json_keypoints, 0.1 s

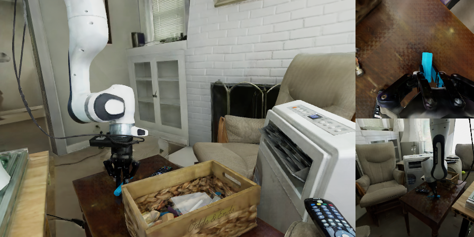R 329 146 25, -17 -19 -97, -74 68 0, 23. Camera 195 -559 425, 45 86 -24, 88 -48 -6
{"arm": {"points": [349.2, 168.7, 141.1, 344.6, 132.0, 25.0, 313.2, 160.9, 24.9]}}

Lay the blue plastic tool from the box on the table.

{"arm": {"points": [346.9, 168.2, 140.6, 333.9, 139.5, 24.4, 319.2, 153.1, 24.4]}}
